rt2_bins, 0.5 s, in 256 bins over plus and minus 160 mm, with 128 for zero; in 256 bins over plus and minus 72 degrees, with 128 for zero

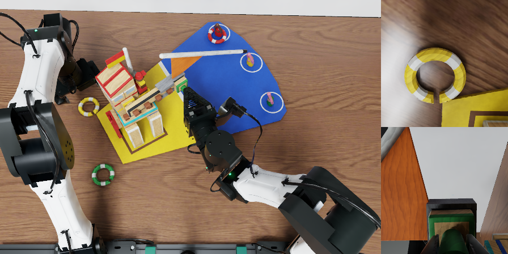R 365 25 198, 93 37 0, 0 -1 -100, 18. L 424 316 83, 4 -2 -100, 55 -83 4, 88. Camera 15 40 893, 36 -3 -93, 0 -100 3

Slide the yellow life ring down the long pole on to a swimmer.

0 129 127 129 128 128 128 215 128 128 127 128 128 128 28
